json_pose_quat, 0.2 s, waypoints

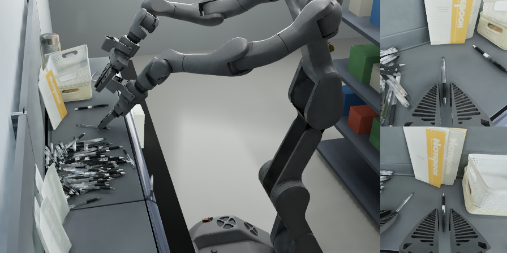R 607 -269 95, 62 4 -79, 5 -100 -1, 27. L 612 -89 21, 60 -29 -75, -43 -90 0, 26. Base. Camera 687 1754 1069, -19 -84 -50, -97 22 0
{"right": {"position": [0.607, -0.269, 0.095], "rotation": [0.011, -0.945, -0.022, -0.327], "gripper": 0.027}, "left": {"position": [0.612, -0.089, 0.021], "rotation": [0.080, 0.912, -0.203, 0.348], "gripper": 0.026}, "base": [0.000, 0.000, 0.000]}

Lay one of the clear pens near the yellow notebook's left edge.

{"right": {"rotation": [0.010, -0.945, -0.022, -0.327], "gripper": 0.028}, "left": {"position": [0.604, -0.088, 0.038], "rotation": [0.081, 0.911, -0.204, 0.348], "gripper": 0.028}}
